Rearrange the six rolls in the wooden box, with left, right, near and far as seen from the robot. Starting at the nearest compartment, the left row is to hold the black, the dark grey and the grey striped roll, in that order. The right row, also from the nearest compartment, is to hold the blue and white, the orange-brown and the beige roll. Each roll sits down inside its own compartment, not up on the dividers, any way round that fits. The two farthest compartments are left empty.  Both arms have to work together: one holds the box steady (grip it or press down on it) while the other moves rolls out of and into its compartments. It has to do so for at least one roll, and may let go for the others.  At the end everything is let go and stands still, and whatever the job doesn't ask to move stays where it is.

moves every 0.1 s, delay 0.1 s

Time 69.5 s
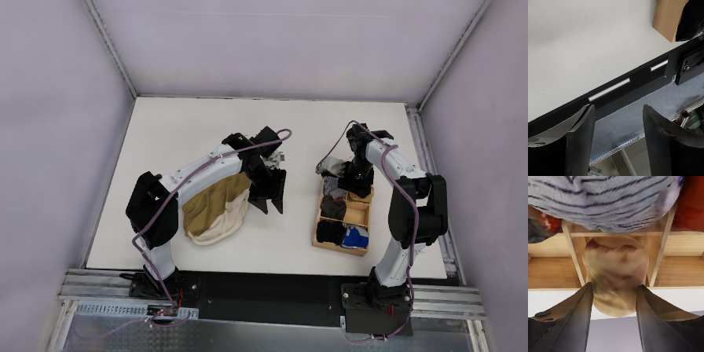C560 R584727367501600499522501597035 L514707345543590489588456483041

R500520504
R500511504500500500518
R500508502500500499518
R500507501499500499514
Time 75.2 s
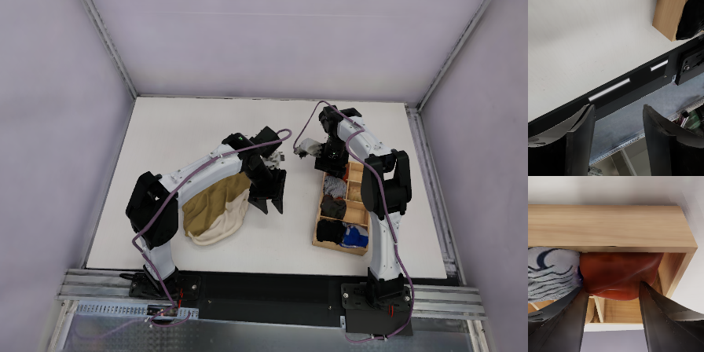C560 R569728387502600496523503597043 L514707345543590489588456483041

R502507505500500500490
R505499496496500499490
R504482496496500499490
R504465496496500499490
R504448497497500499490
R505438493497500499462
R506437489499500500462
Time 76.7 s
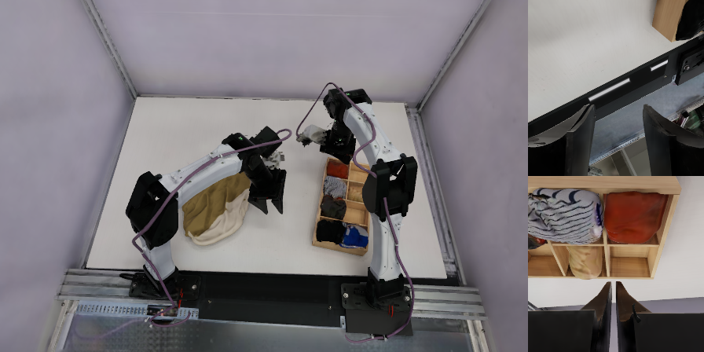C560 R570709385503600496522504597000 L514707345543590489588456483041

R502494497
R502494497
R502493497500500500540
R502492497500500500540
R502501507502500501540
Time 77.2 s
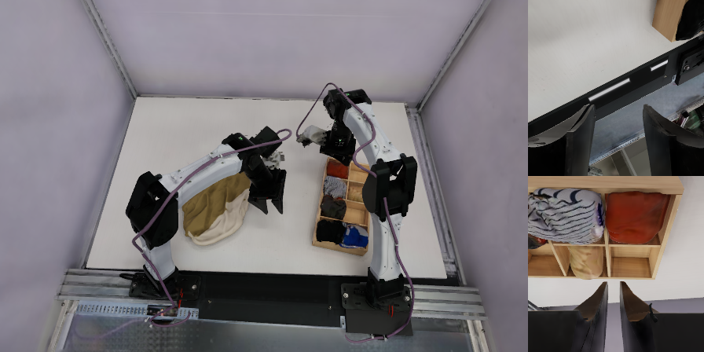C560 R570709385503600496522504597022 L514707345543590489588456483041

R501508516503500501535
R500512520504500502531
R501519519503501501519
R502520516503501501500
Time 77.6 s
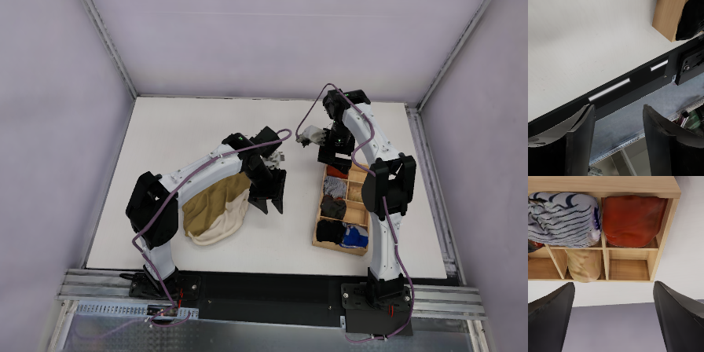C560 R570712387503600496523503597072 L514707345543590489588456483041

R502518511503500501500
R502514507
R502512506502500501495
R502508507503500501495
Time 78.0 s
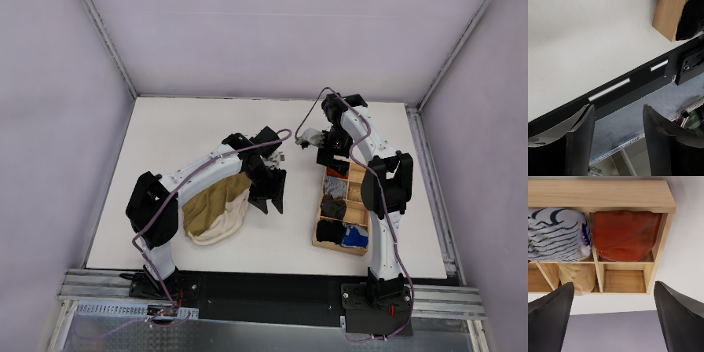C560 R570717389502600497523503597072 L514707345543590489588456483041

R502510506
R502509505
R502508506
R502507505
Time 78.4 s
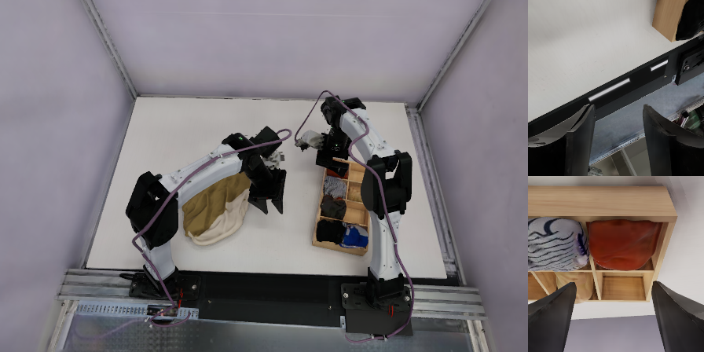C560 R570720389502600497523503597068 L514707345543590489588456483041

R502503505
R502501505
R502498505
R503498505
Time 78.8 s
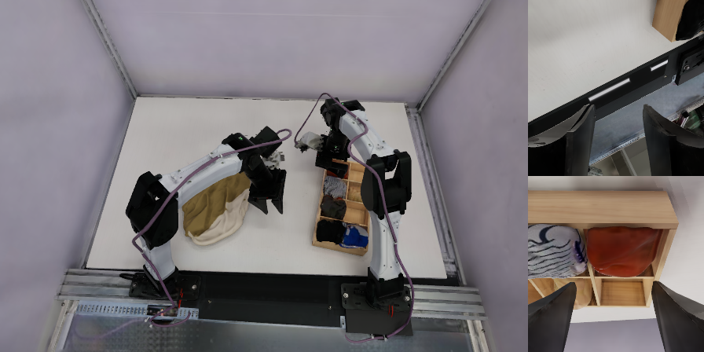C560 R570722389502600497523502597068 L514707345543590489588456483041

R503498504
R503498504
R502498503
R501498502
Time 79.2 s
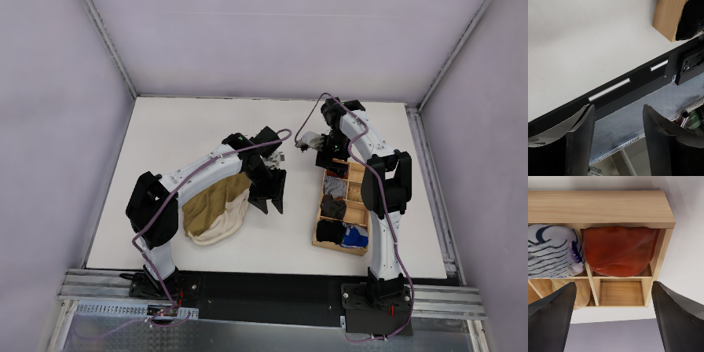C560 R570722390502600498524501597068 L514707345543590489588456483041

R500498502
R500498501
R500498500
R500498500
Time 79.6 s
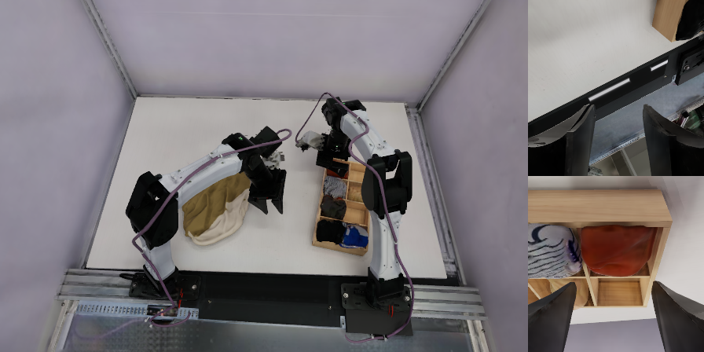C560 R570722390502600498523501597068 L514707345543590489588456483041

R500498500
R500498500
R500498500
R500498500
R500498500
R499498500
R499509502
R499518504501501501500
R499521505
R499516505
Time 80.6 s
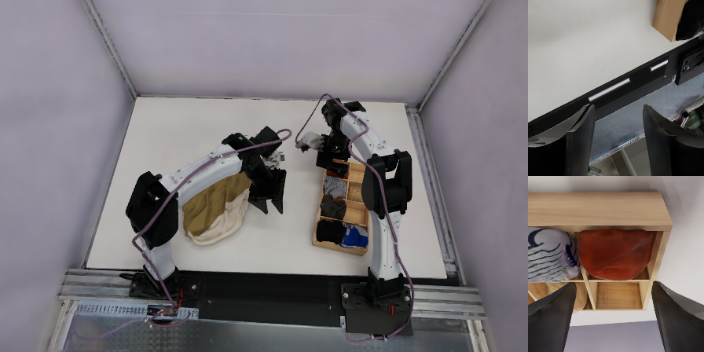C560 R571725390502600498523501597068 L514707345543590489588456483041

R498509505
R498508503500501500486
R498509501499501500486
R498512501499501500490
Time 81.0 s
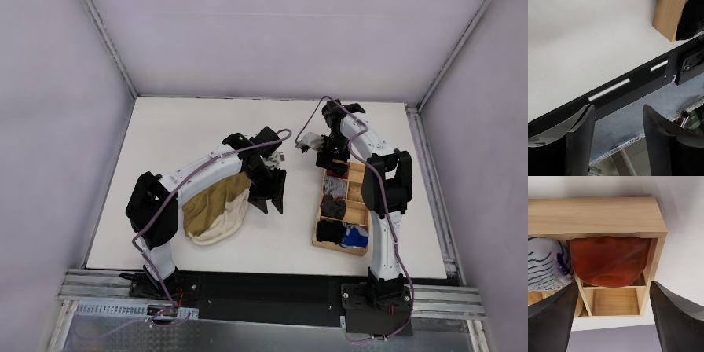C560 R570725391501600501523499597055 L514707345543590489588456483041

R498515501500501500500
R498519501
R499521500
R498520502
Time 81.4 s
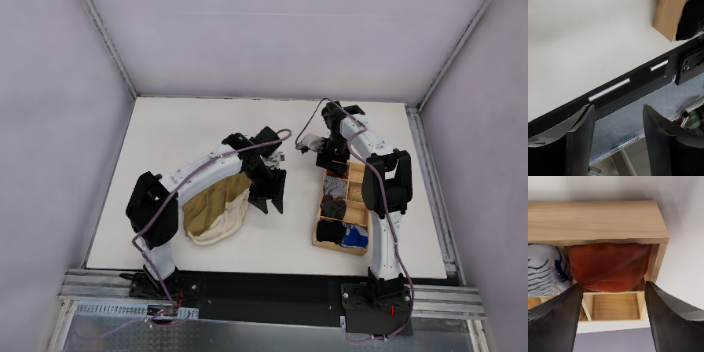C560 R571728391501600501523499597055 L514707345543590489588456483041

R498518502
R498518502
R498516502
R498514501
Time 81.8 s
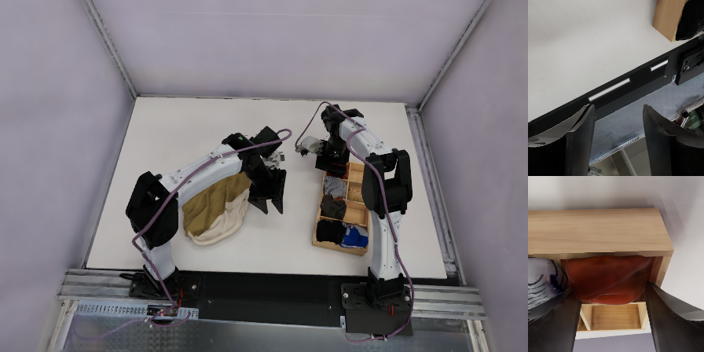C560 R570731391501600502523498597055 L514707345543590489588456483041

R498512501
R498509501
R498505500
R498505500
